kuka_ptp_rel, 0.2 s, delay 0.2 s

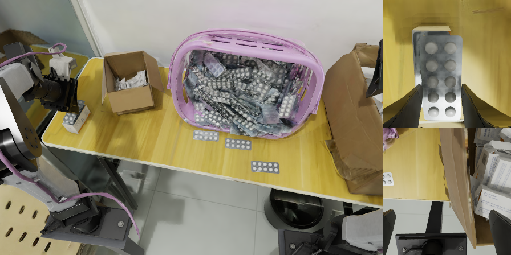R joints -12 85 110 -87 -4 -9, 276 -359 313, 47 -2 -88, -3 -100 1, 87. L joints 32 90 61 -35 20 33, 309 454 90, 52 -8 -85, -11 -99 2, 36. Camera -121 17 716, 54 7 -84, 12 -99 0

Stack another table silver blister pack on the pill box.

L: PTP_REL {A1 0.11, A2 0.44, A3 -0.74, A4 1.28, A5 0.06, A6 0.11}
L: GRIP(29.0)
